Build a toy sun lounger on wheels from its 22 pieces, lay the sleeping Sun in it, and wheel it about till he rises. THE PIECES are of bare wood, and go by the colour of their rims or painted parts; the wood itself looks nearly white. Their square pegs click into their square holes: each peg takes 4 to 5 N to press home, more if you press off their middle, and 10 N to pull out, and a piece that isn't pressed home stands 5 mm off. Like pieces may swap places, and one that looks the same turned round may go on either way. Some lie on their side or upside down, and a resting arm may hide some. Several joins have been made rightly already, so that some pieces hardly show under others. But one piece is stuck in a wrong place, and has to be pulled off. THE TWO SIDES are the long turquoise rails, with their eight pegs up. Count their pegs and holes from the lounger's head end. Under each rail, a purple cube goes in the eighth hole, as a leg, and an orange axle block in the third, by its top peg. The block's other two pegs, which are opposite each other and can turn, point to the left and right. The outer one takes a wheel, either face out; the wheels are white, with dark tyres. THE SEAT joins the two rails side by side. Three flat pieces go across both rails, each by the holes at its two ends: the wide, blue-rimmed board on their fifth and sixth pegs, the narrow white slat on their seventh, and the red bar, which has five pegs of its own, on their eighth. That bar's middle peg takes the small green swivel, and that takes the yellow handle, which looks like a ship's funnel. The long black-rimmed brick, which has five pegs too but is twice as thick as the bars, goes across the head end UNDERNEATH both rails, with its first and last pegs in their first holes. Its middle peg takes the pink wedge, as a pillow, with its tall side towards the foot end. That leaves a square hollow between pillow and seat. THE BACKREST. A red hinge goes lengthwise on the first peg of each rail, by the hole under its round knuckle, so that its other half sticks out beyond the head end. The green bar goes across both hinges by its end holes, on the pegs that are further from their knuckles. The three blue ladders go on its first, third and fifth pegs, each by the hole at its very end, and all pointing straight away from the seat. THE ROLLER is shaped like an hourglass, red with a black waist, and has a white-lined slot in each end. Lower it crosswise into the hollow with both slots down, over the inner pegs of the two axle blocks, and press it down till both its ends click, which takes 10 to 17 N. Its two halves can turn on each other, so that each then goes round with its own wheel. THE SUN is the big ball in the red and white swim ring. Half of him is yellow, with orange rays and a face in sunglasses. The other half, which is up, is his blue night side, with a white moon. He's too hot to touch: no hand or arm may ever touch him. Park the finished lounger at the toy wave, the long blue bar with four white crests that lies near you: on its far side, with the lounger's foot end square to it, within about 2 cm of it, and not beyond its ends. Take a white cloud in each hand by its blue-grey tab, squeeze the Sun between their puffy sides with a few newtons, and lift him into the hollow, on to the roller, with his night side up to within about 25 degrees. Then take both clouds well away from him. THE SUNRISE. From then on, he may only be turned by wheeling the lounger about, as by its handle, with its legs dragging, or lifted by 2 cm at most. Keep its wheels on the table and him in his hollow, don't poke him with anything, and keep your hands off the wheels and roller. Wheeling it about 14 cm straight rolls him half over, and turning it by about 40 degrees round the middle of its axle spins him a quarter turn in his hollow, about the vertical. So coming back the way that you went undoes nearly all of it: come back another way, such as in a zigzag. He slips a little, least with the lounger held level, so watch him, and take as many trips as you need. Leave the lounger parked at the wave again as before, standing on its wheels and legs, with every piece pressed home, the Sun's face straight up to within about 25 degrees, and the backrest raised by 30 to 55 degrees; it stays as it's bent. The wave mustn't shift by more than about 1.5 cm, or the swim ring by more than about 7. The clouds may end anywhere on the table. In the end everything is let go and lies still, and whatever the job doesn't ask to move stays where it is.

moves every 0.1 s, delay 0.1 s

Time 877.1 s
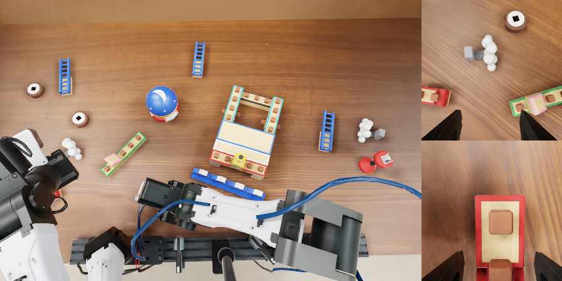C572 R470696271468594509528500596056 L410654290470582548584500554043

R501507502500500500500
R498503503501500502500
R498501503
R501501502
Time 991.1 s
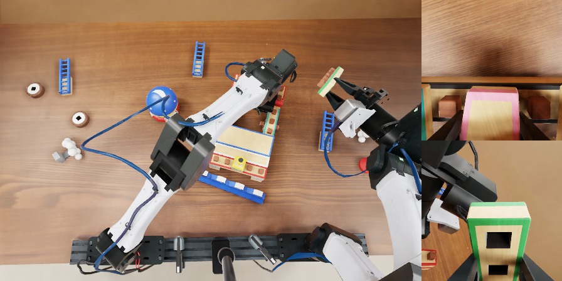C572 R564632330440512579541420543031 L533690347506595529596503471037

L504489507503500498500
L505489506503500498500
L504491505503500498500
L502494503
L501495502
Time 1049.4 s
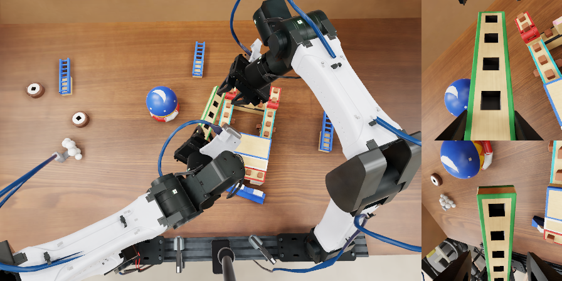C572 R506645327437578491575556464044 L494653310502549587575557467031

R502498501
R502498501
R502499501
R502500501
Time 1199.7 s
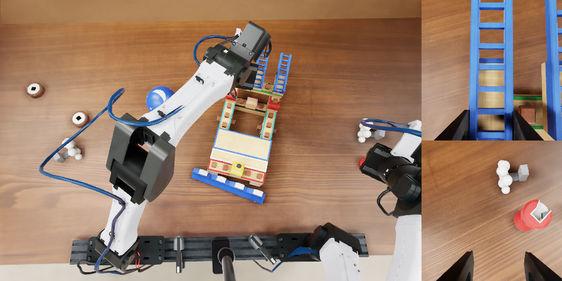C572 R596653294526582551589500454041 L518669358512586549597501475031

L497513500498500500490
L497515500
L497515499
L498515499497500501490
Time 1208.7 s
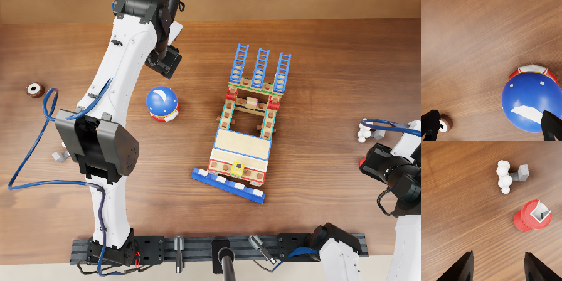C572 R596653294526582551589500454041 L460657358476594523586531460076

L461518497487508509500
L468515499490506507500
L467516498489507507500
L466518496488508506500
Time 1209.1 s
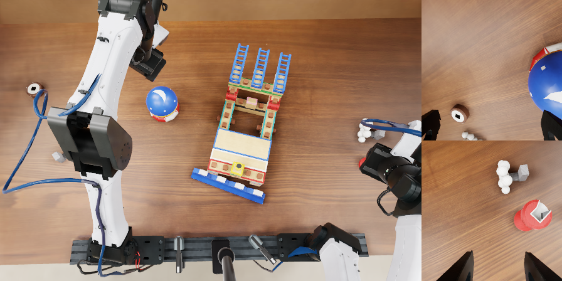C572 R596653294526582551589500454041 L449659357471594515582533454076

L461520494485509506500
L469519495487507505500
L469521495487507505500
L467521497488508504500
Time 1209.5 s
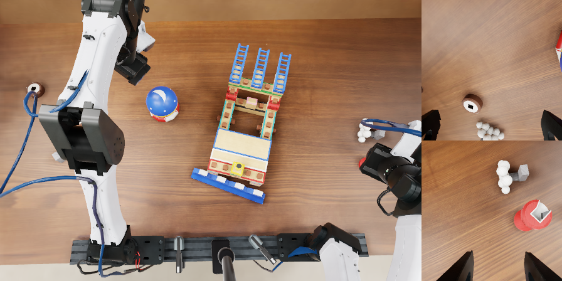C572 R596653294526582551589500454041 L438662354467594506579531447076

L462522495486509504500
L469520495488507504500
L469523494487507503500
L468524492486508503500
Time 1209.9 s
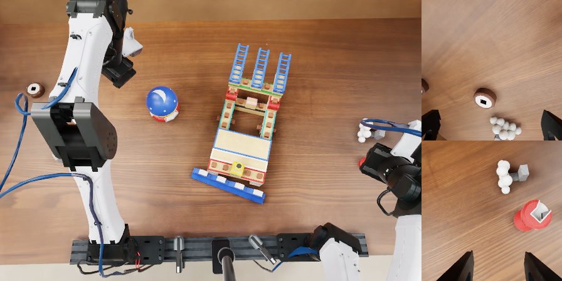C572 R597653294526582551589500454041 L427666354464593500576529441076

L465529491484508502500
L471525492486506502500
L472527487485507501500
L473526485485508500500
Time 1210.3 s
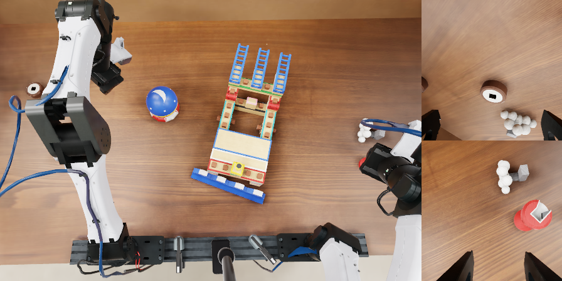C572 R597653294526582551589500454041 L417671351462592491573524436076

L470529480483508499500
L476526483485506499500
L479528483485506499500
L484529484486506498500
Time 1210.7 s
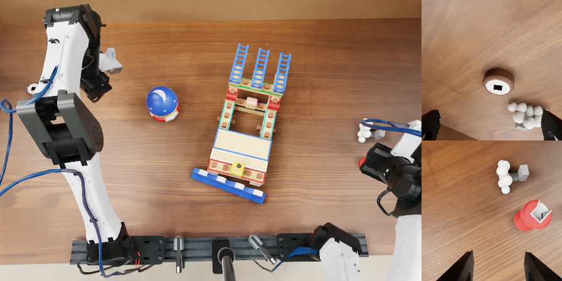C572 R597653294526582551589500454041 L409675346462591483570516431076

L486530483486506498500
L486529484487505498500
L488524486489504498500
L490522489490504498500
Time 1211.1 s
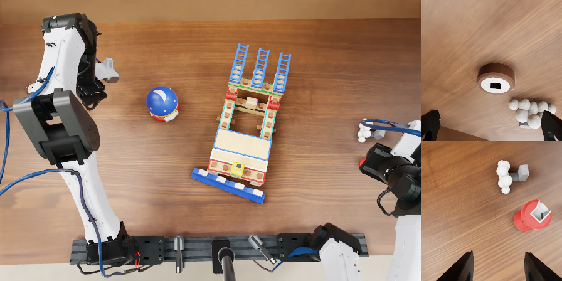C572 R597653294526582551589500454041 L405680342462589476568509427076

L493521491491504498500
L493522491491503498500
L494522491492503498500
L493522491492503499500
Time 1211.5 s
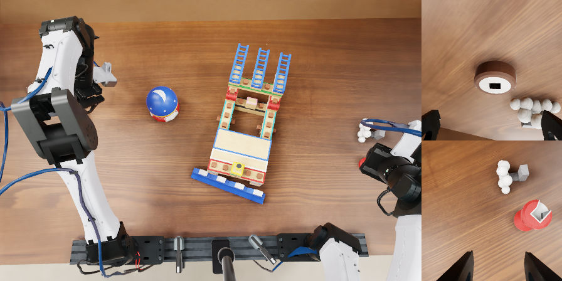C572 R597653294526582551589500454041 L403682341462589473567506426076

L494521490492503499500
L495519491492502499500
L496517493493502498500
L497516494494502498500
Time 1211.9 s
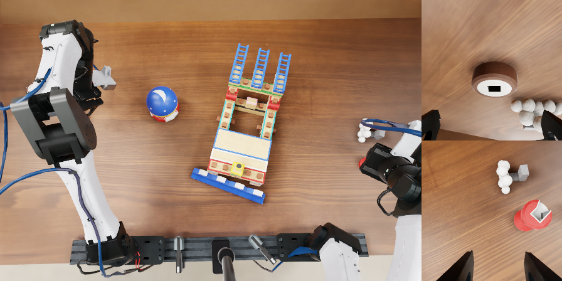C572 R597653294526582551589500454041 L401684339462588471566504425076

L497514496495502499500
L498513495495502499500
L499513495495501499500
L499513495495501498500
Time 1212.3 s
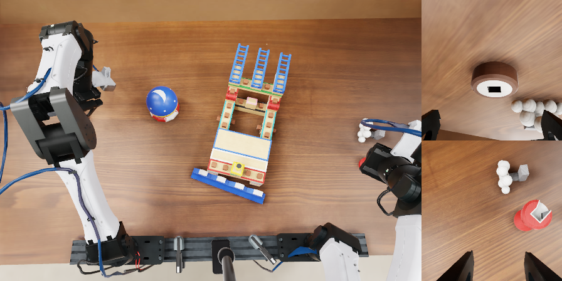C572 R597653294526582551589500454041 L401685339462588471566503425076

L499512496496501499500
L499508498
L500503498
hold
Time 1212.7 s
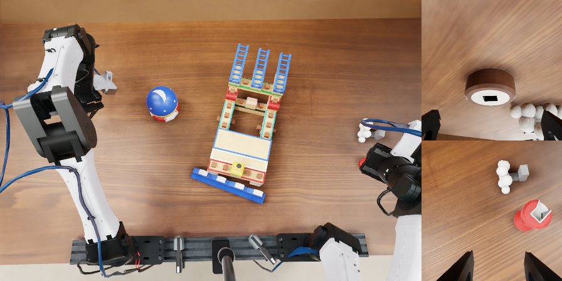C572 R597653294526582551589500454041 L401688338463587468565500424076

hold
L493506494499496500500
L488511489499492500500
L486514485498489500500
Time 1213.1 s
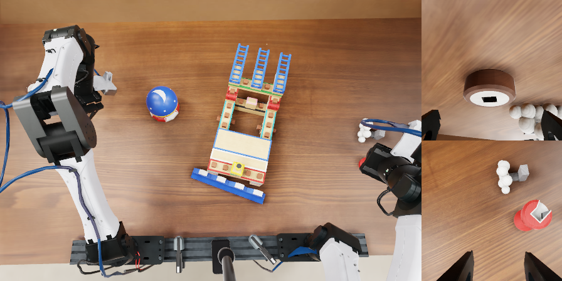C572 R597653294526582551589500454041 L400689337463587467565499424076

L491511489499491500500
L497512495500495500500
L502512499501499500500
L503512499
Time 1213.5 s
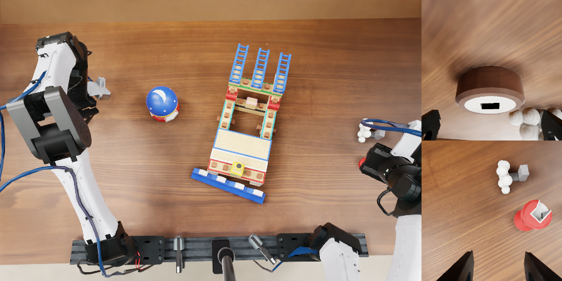C572 R597653294526582551589500454041 L396693334465586463570498429076

L503510498
L502509500
L502509500
L502509499
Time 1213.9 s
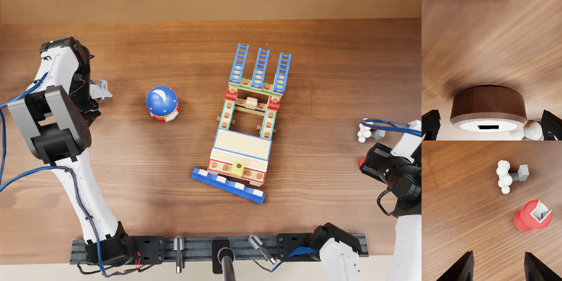C572 R597653294526582551589500454041 L396696334465586463570498429076

L502505501
L502502503501500500500
L501500505
L501500504
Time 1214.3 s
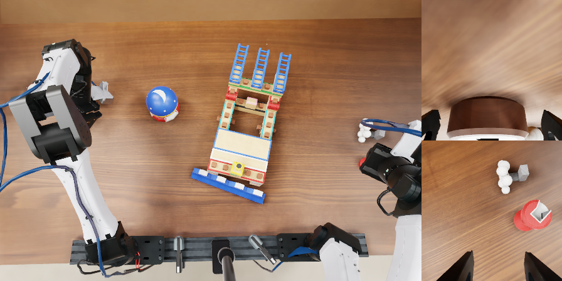C572 R597653294526582551589500454041 L396698334465586463570498429076

L502500503
L502500503
L502499503
L502499502
L502499502
L501499502
L501500502
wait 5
L500499501501499500460
L500499501501499500460
L501499500500499500460
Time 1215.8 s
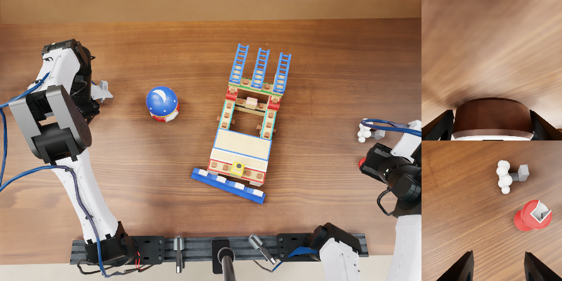C572 R597653294526582551589500454041 L396698334464586464570499429053

L500499500500499500460
L500499500501499500460
L500499500501500500460
L500494500
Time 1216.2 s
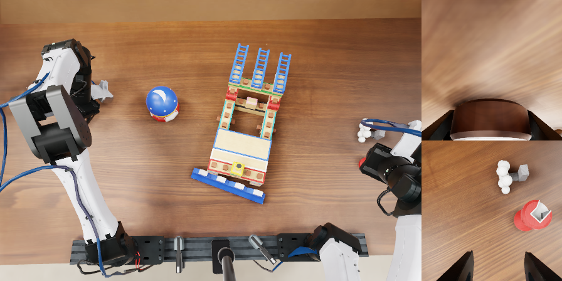C572 R597653294526582551589500454041 L396698334465587464570499429051

L500489499
L500481500
L500473501
L499470503
L498468504503500501490
